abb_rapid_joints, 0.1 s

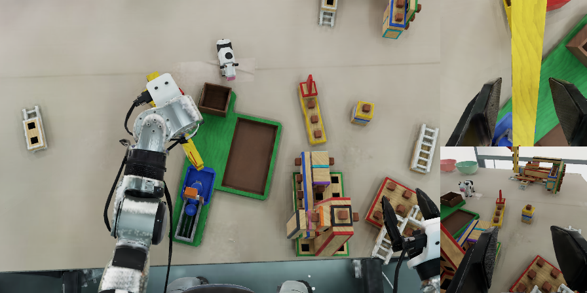R joints 125 -98 -55 -22 88 -67 10, 228 -291 160, 96 20 -19, 20 -98 0, 52. L joints -84 9 5 67 -82 53 80, 397 74 61, 25 8 -97, 45 -89 5, 45. Camera 78 5 928, 31 -1 -95, -2 -100 0
T_ROB_R: MoveAbsJ [124.9,-98.1,-54.9,-21.6,88.4,-66.6,10.1], vmax, fine, tool0;
T_ROB_R: g_MoveTo 52.2;
T_ROB_L: MoveAbsJ [-83.9,8.8,4.7,67.1,-82.1,53.0,80.4], vmax, fine, tool0;
T_ROB_L: g_MoveTo 45.4;

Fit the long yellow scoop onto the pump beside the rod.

T_ROB_R: g_MoveTo 53.0;
T_ROB_L: MoveAbsJ [-83.5,8.3,2.7,69.9,-79.6,51.6,76.1], vmax, fine, tool0;
T_ROB_L: g_MoveTo 45.0;
